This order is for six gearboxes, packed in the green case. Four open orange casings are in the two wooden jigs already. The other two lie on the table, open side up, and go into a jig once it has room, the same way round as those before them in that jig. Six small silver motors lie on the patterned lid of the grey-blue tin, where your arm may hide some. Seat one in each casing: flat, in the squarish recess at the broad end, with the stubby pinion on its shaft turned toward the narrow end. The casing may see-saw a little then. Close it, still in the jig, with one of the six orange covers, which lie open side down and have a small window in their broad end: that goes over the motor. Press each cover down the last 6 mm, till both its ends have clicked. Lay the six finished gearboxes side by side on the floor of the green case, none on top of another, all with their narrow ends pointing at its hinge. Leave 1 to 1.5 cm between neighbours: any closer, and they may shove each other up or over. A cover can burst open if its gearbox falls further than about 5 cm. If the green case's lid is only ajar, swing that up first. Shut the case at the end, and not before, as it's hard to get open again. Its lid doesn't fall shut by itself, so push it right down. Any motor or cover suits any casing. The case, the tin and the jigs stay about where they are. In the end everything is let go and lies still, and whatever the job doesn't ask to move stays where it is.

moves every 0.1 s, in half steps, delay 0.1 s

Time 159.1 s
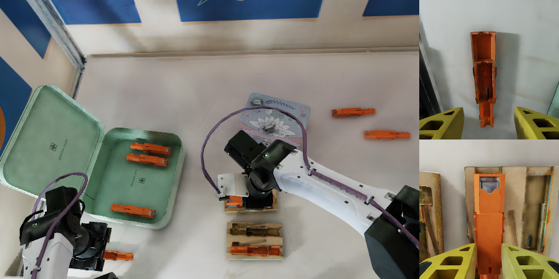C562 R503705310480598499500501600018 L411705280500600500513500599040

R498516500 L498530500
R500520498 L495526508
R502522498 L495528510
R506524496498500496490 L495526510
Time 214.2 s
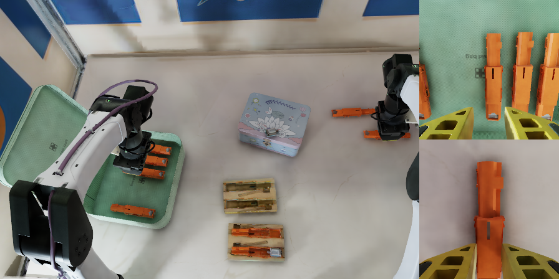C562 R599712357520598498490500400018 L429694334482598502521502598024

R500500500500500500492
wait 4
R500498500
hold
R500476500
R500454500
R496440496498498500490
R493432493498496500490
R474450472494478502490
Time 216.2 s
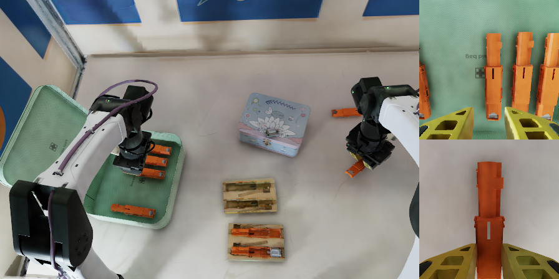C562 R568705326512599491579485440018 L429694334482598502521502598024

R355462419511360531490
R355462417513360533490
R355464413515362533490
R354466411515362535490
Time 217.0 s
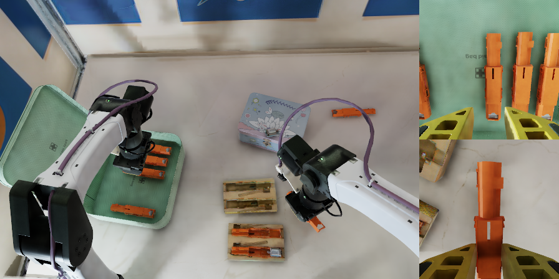C562 R530702296499600497577503564018 L429694334482598502521502598024

R358470407521372536490
R375470420519388535490
R392470432519404533490
R422476456514434529490
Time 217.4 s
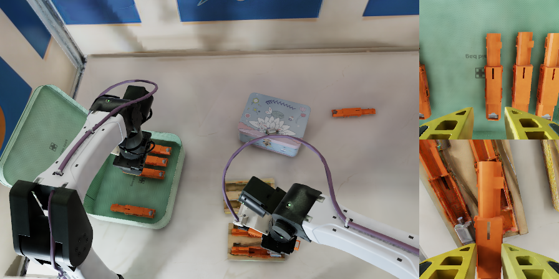C562 R513702282491600500526502597018 L429694334482598502521502598024

R444484472510456525490
R463496487506476522490
R471506490504486520490
R475510490501492518490
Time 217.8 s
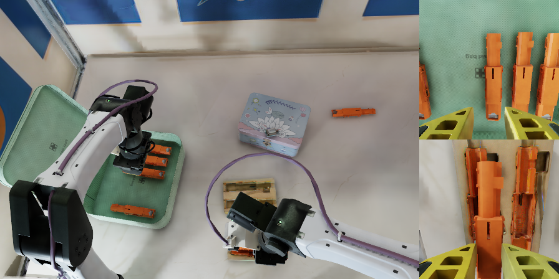C562 R510703280488599501510500600018 L429694334482598502521502598024

R475512490501494518490
R473504492501494518490
R473498492499494516490
R473492492499494516490
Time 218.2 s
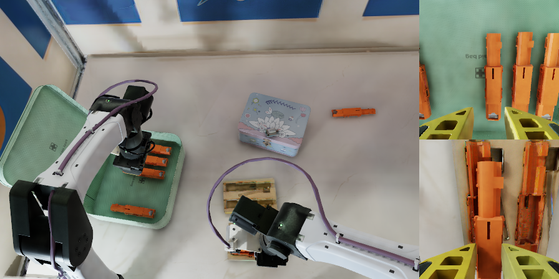C562 R510706280487599502509499600018 L429694334482598502521502598024

R475490490499494514490
R477490490499496514490
R477490490499496514490
R481490489499496514490
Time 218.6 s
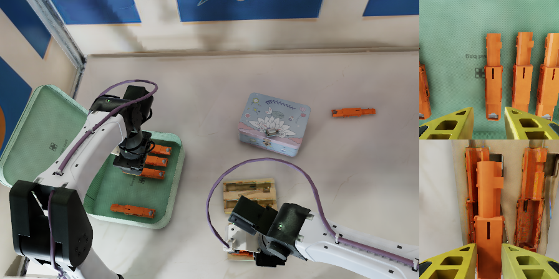C562 R508706280485599502508499600018 L429694334482598502521502598024

R487490493499498510490
R487488493499498510490
R490486495499498508490
R492488497501498508490
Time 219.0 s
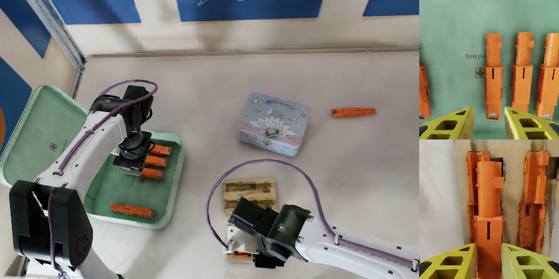C562 R507706279482598501507501600018 L429694334482598502521502598024

R496490500
R502496502
R506500504
R506502504
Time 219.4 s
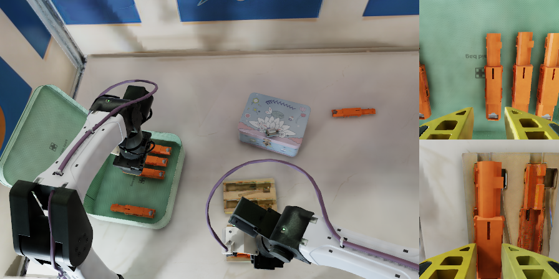C562 R506705278479598501506501600018 L429694334482598502521502598024

R506502504
R504502504
R504502504
R504502504
R504502504
R504502504
R504502504
R504502504
hold
R500502500
R498502498500498498490
R498504498500496498490
R496506498
R496508500
R496514498
R496518498
R498522498
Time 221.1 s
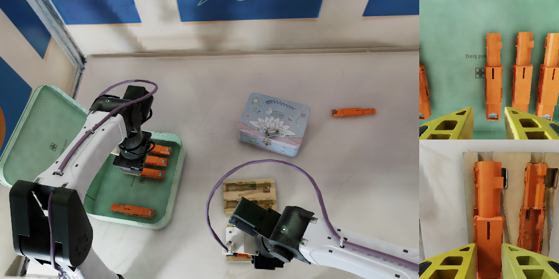C562 R506705278480598500506501600018 L429694334482598502521502598024

R496522500
R496524500
R506532496497498492490
R513540491495498488490
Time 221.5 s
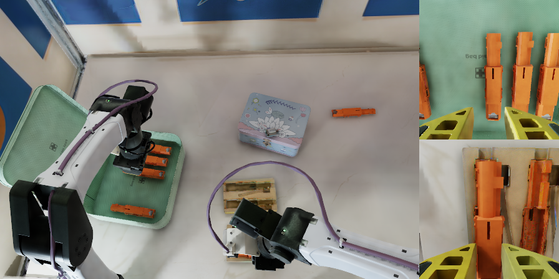C562 R506706278479598501505500600018 L429694334482598502521502598024

R527548486492498481490
R537558481490498475490
R537554483490498475490
R541554481490498475490
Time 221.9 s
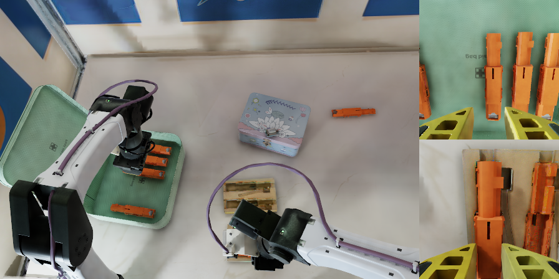C562 R506709278480598500505501600018 L429694334482598502521502598024

R539544483492500477490
R539544481492500477490
R537544483492500477490
R537542483492500479490
R521530490495500486490
R506518498497500492490
R496512500500500498490
R488504505502498502490
R488506505
R492506503
R492506503
R492506503
R492506503
R492506503
R492506503
R492506503
R492502503
R492500503
R492500503500500500515
R492500503500500500515
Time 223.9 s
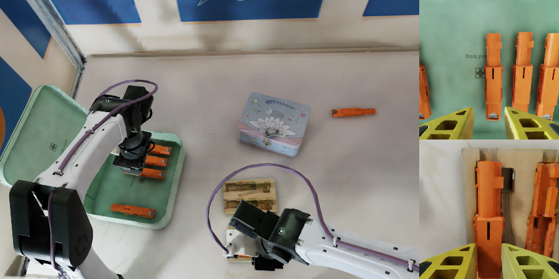C562 R506709278480598500505501600020 L429694334482598502521502598024

R492500503500500500511
R490500503
R490500503
R490500503
R492498503
R492500503
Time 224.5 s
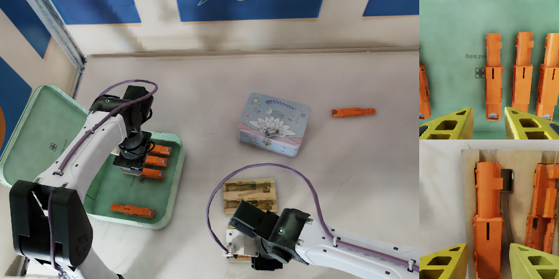C562 R506708278480598500505501600031 L429694334482598502521502598024

R498490498
R504478496498500496500
R508456497498500496508 L500498498500502500510
R512438495498502494508 L502498498500504500510
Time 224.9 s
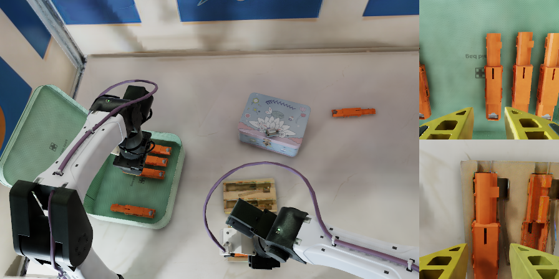C562 R504706279479598501504500600034 L429694334482598502521502598027

R518446505496514494505 L517492487496520498505
R523458514494526496500 L530486477494536496500
R532468546488558499500 L562480453487570493500
R534470575482588501500 L591474428483600489500
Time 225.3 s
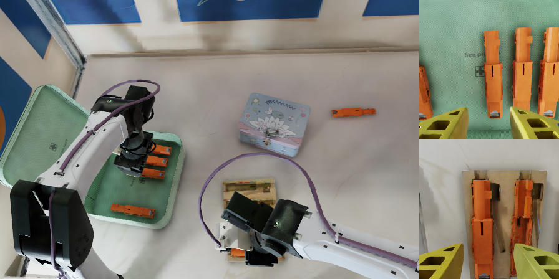C562 R504700281481598500512502599039 L432694333482598502533504594033

R533468608478618504500 L611472405481628484500
R531476616472634506500 L618472394480642482500
R531484614464642507500 L620478390482650481500
R531484610461648509500 L622486390484654481500
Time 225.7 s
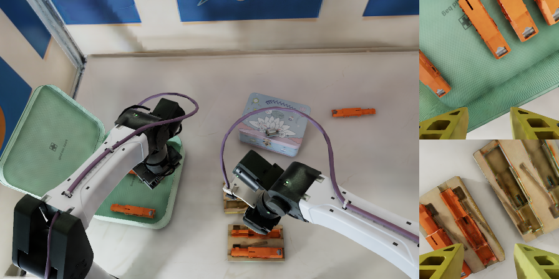C562 R508694303479598507567509573039 L452691320491600503584506553033

R527480610459650513500 L620492392488656481500
R525480608457652515500 L620492396492656479500
R527480606455652518500 L623496402498656476500
R527482606453654518500 L629500407504656474500
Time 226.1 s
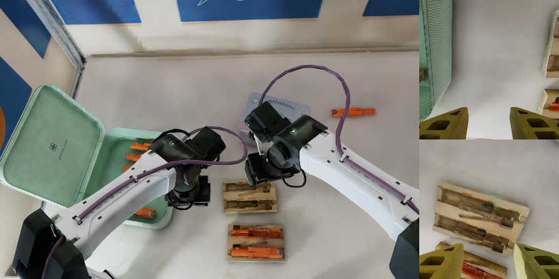C562 R510690325477597510597522507039 L471692303497600499597502478033

R526484602451650520500 L631508411508656471500
R526486598451648520500 L636512415512656469500
R527490584452638522500 L632518421514650469500
R526494574454630522500 L630524423516644471500
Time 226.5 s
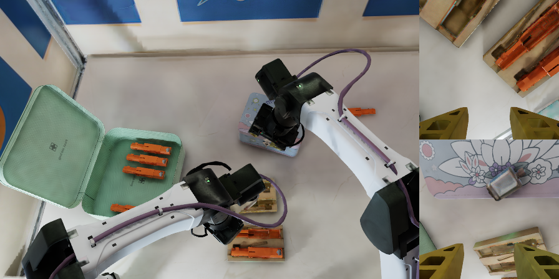C562 R512685350474596514569529433039 L492694286509600500546496411033

R524504548459606519500 L609530439514618477500
R518512529463584515500 L590530453512594479500
R514526503467554509500 L562526475509562483500
R509534493470534502500 L545528486505540486500
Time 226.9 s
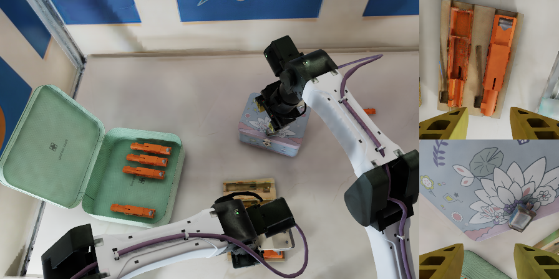C562 R514684359473595515538525411039 L502698279514599500505500400033

R511532485474520502500 L529522492501522490500
R511524485478514502500 L524516494499514490500
R513516483482510501500 L521506492499510490500
R511510487486506503500 L519504492497508492500
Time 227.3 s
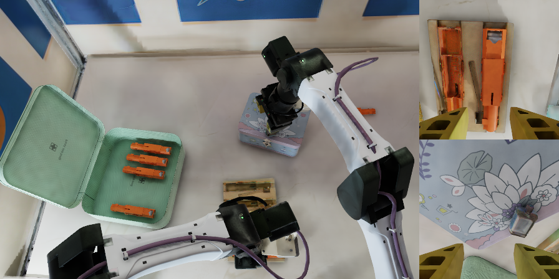C562 R514687358474596511532519407039 L503700279515599501499501400033

R511512487488506503500 L517504491497508492500
R511512489488506503500 L517504491497508492500
R511512491490504501500 L515504491498506494500
R507512489492502501500 L509502493498504496500
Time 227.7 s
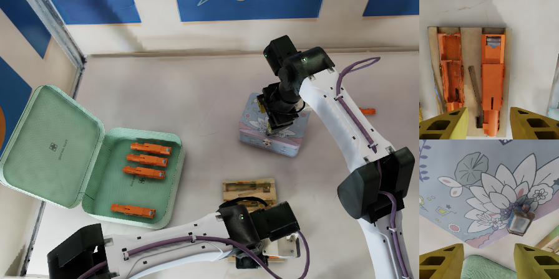C562 R515687358473596509530518406039 L505700278518598500497501400033

R501512492494500500500 L506502496
R500510494
R498504498
R500504498
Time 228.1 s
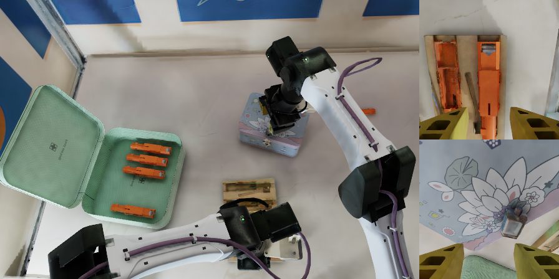C562 R515688357473596507530515406039 L506700278519598499495500400033

R500504498
hold
hold
R498496504
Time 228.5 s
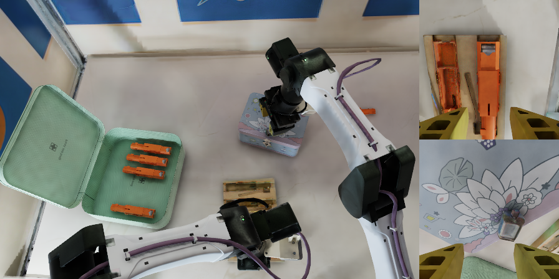C562 R516689357473596506530514406039 L506701278519598499495500400033

R498496504
R498496504
R498496502
R498496502
R498496502
R498496504
R498498502
R498496502
R498496504
R500496502 L498504500
R500496502500502500500 L498508500
R504492494496508502500 L500516502500502500500
R507486485492514505500 L502524504
R510490477486518505500 L506526505
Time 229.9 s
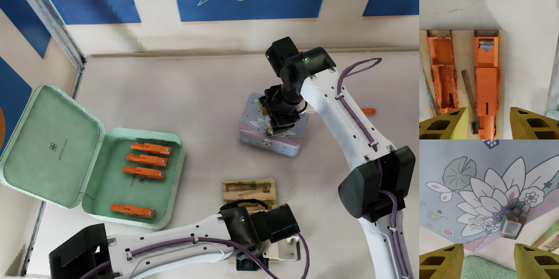C562 R515688357473596507528515405039 L504703277517599498495499400033

R514488471482520505500 L508526505
R514492473482518503500 L513520507502502494500
R514496475482514499500 L513516507502502494500
R510496477486508499500 L513508507502502494500
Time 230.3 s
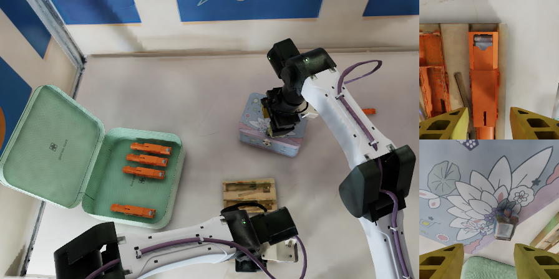C562 R516689355472596502521509403039 L504707277516599498495499400033

R509496483490506501500 L513502507502502494500
R507502485490504501500 L511498507502502494500
R507502487490504501500 L508498505
R507502487492504499500 L508498505
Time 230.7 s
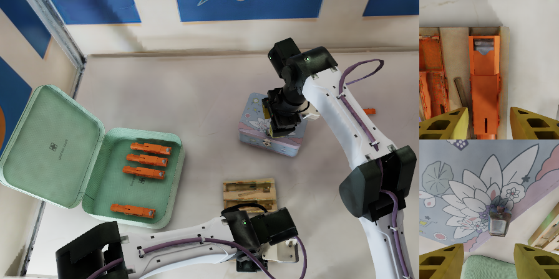C562 R516688354472596501520507402039 L505708277517599498495499400033

R507502489492504499500 L506498505
R505504492494502498500 L506496505
R505504494 L504498504
R502502496 L504498502
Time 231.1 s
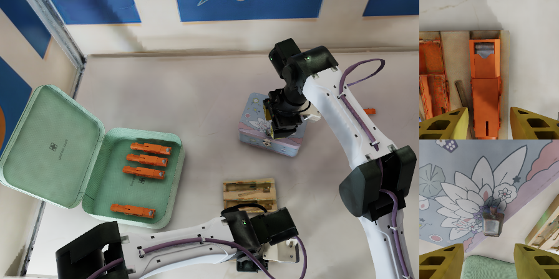C562 R517688353472596499519505402039 L505708277518598499494500400033

hold
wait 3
R500506500 L500498504
R500512500500502500500 L498498506
R500518500 L498498506
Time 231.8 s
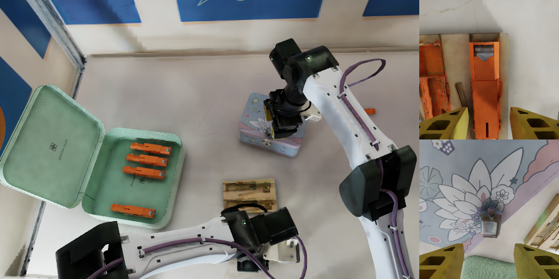C562 R517689353473596498519503402039 L506708277519598498493500400033

R500520502 L499498508
R497508510506502504500 L499498508500498500476
R495498514510500505500 L499498508500498500476
R493492517512500505500 L500498506500498500487
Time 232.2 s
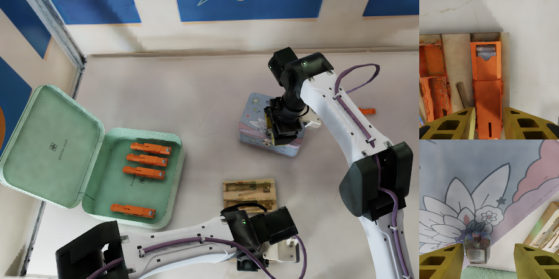C562 R518696351474596493518498402039 L506708278519598498493500400018

R495490514512500505500 L500498504500498500491
R497488514512500505500 L498492504500498502491
R497490514512500503500 L498486504500498502491
R497490514510500503500 L498474504
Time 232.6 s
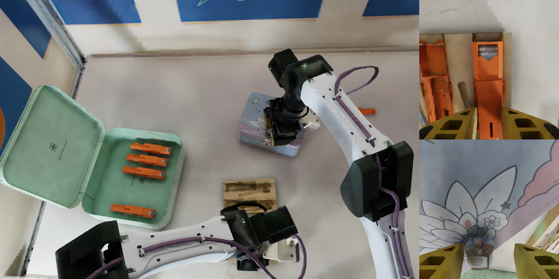C562 R518696351473596494518499402039 L506708278519598498493499400018

R497490512510500501500 L498464504
R499490512510500501500 L498444504
R499490510510500501500 L496428502500500502490
R499490510510500501500 L490418503
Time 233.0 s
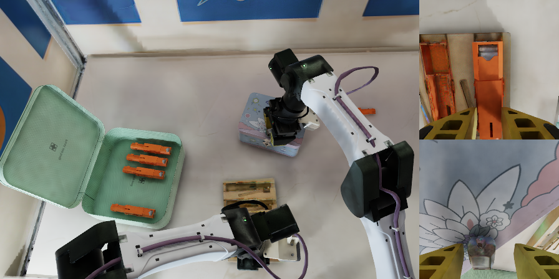C562 R517696352472596495518500402039 L506705278518598498493499400018

R499490510508500501500 L484412503
R501490510508500499500 L457426512
R501490508 L438438523500502500490
R502490502 L401446544500504500490
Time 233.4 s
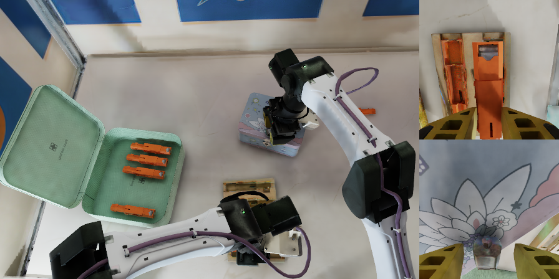C562 R517696353471596497518503402039 L504696281518598498494499400018

R502490500 L372454554500508502490
R502490500 L346460559500514504490
R502490500 L342460557498518504490
R502490500 L342462553498522502490
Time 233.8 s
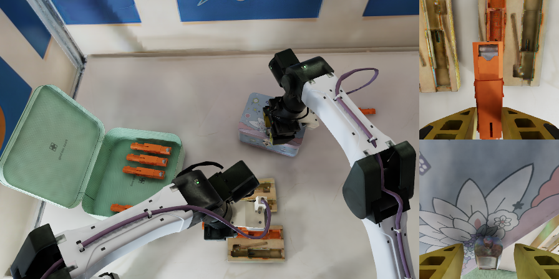C562 R517696353471596498518503402039 L483690295519598500496501400018

R502490502 L344464551496524502490
R502490500 L343470545496528502490
R500492500 L347474542494530500490
R500494500 L355478542496532498490
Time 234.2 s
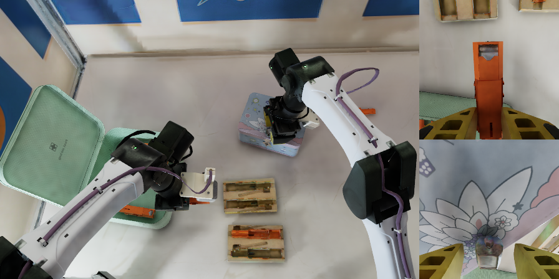C562 R517695353472596499518504402039 L457688309518598499495500400018

R500496500 L363482547498532496490
L381492546496532496490
L395504541494530498490
L430512522494528496490
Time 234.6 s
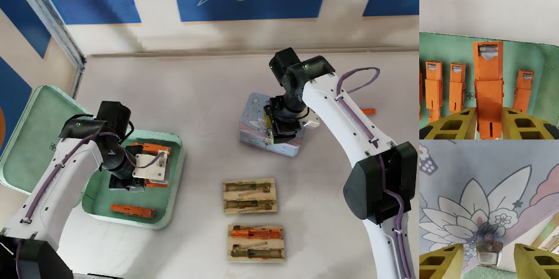C562 R517695353472596499518504402039 L434688321518598499489501401018

L459518509496524496490
L486536499496518496490
L500552500496512496490
L506564500498506496490
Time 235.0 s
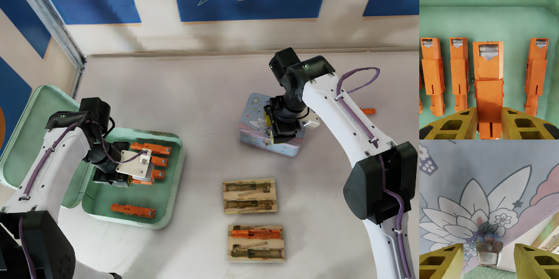C562 R517695353472596499518504402039 L428693323518598496480500402018

L506566498
L506546502
L507530507
L507520507
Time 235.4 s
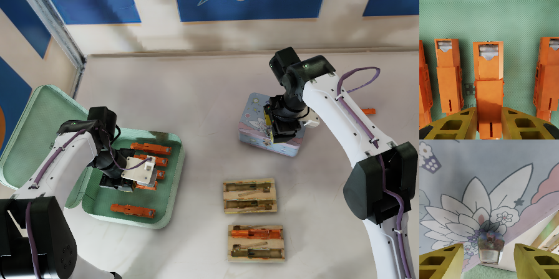C562 R517695353472596499518504402039 L428701324518598496479500402018

L508520501
L508522495494502496490
L507522493494502496490
L509518491494502496490
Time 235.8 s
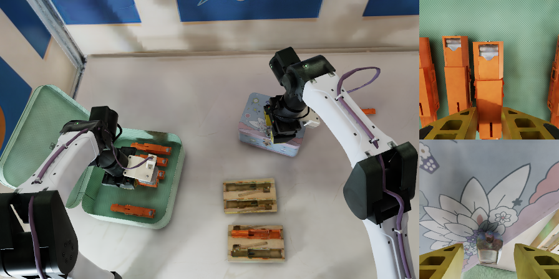C562 R517695353472596499518504402039 L428704326518598497479501402018

L509514491
L509512489
L509512487494500498490
L509510485494500498490
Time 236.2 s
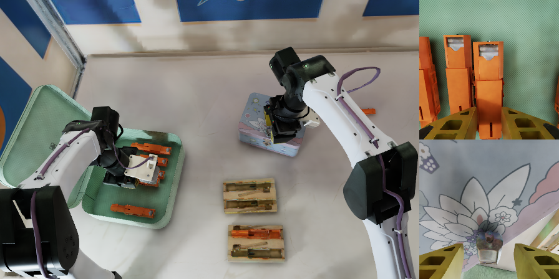C562 R517695353472596499518504402039 L428705327518598498479502402018

L509508483494500498490
L507508483492500499490
L507506483492500499490
L507506483492500499490
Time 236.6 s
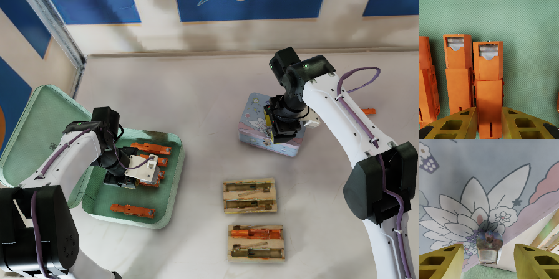C562 R517695353472596499518504402039 L428705327518598498479502402018

L507506483492500499490
L505506484494500498490
L505504486494500498490
L505504486494500498490
L503502490
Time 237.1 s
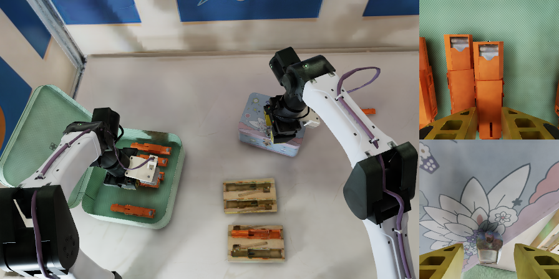C562 R517695353472596499518504402039 L428706327518598497479501402018

L503502490
L503502490
L503502490
R500500500500500500475 L503500490
R500500500500500500475 L501498490
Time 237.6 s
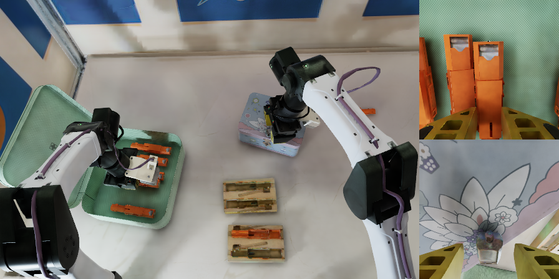C562 R517695353472596499518504402028 L428706326518598496479500402018

R500500500500500500486 L500492494
R500500500500500500495 L496484504
R500500500500500500495 L497480508
R500500500500500500495 L495476510
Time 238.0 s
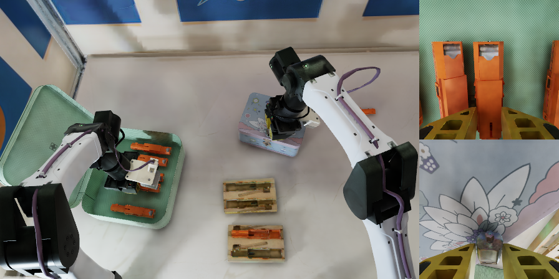C562 R517695353472596499518504402019 L428707323520598492479496402018

R500488500500500500505 L497474510506500502490
R500476500 L499474508508502501490
R500456498502500502500 L499474512510502503490
R502448494 L497474516512502503490
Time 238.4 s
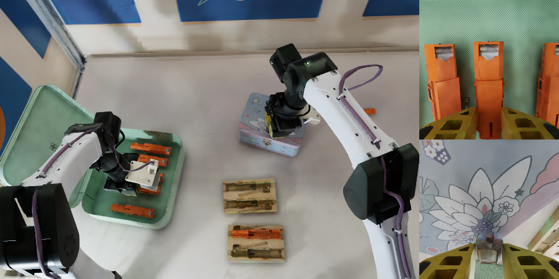C562 R517689354471596502518508402019 L429706322520597489479494402018

R503470482500490498500 L497474518512500503490
R502492474502478496500 L495474518512500503490
R504530448503450488500 L495474518512500503490
R501526432515426485500 L495474518512500503490
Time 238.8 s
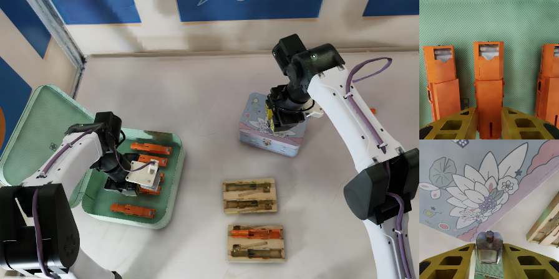C562 R518687351472596499525506403019 L429706322520597489479494403018

R492510422531394485500 L495476518512500503490
R484500425541372489500 L497478516512500503490
R484504425543358488500 L497484514508500503490
R488518425541350487500 L497490512506500504490
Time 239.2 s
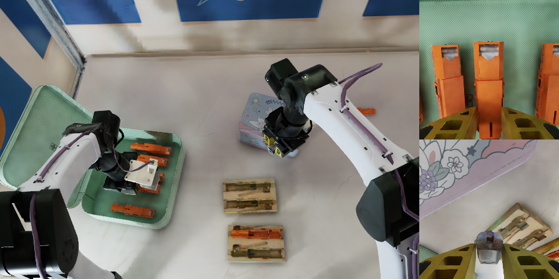C562 R517689334480598495571511431019 L429704323520598493478498402018

R492528424537346485500 L495496510
R494528424533344485500 L495500506
R494526424529342486500 L496500504
R494524422525342486500 L496502504
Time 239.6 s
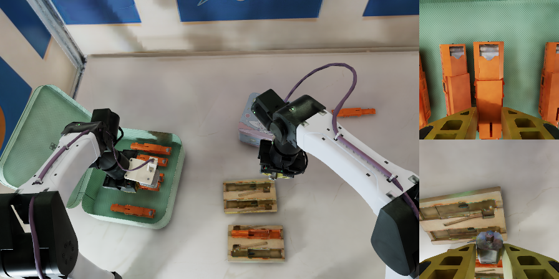C562 R516693317490599494600510499019 L429703323519598494478499402018

R494524420521342488500 L496500502
R495526418517342487500 L498500502
R498526420511344487500
R498528422507346487500
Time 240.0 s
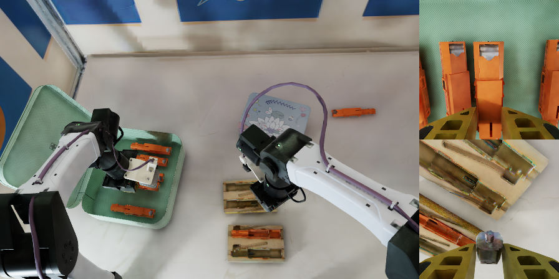C562 R516697301500600495572504569019 L428703323519598494479498402018

R499526434503364490500
R499524442501382490500
R499528466502414494500
R502536480502442496500
